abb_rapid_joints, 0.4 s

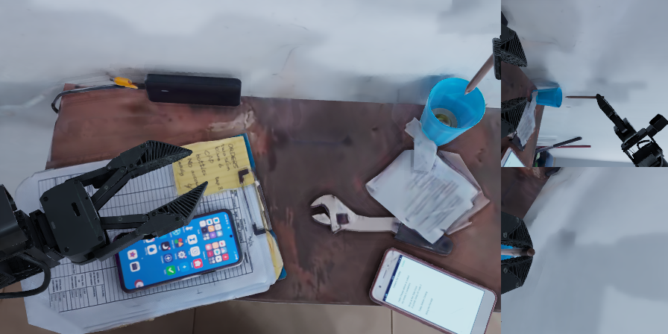R joints -25 -59 5 -126 -91 69 -21, 496 -212 238, 66 39 -64, 51 -86 0, 9. L joints -22 79 -73 -114 47 -38 -9, 360 116 158, 51 -86 -6, -86 -51 -1, 40. Camera 163 39 775, 32 2 -95, 6 -100 0
T_ROB_R: MoveAbsJ [-24.8,-58.7,4.5,-126.1,-90.7,68.9,-21.2], vmax, fine, tool0;
T_ROB_R: g_MoveTo 9.0;
T_ROB_L: MoveAbsJ [-22.2,78.8,-72.8,-113.7,46.8,-37.7,-9.2], vmax, fine, tool0;
T_ROB_L: g_MoveTo 39.9;

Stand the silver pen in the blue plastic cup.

T_ROB_R: MoveAbsJ [-24.2,-58.0,6.4,-126.0,-88.0,68.2,-20.5], vmax, fine, tool0;
T_ROB_R: g_MoveTo 0.0;
T_ROB_L: MoveAbsJ [-22.2,79.0,-73.0,-113.9,46.9,-37.7,-9.3], vmax, fine, tool0;
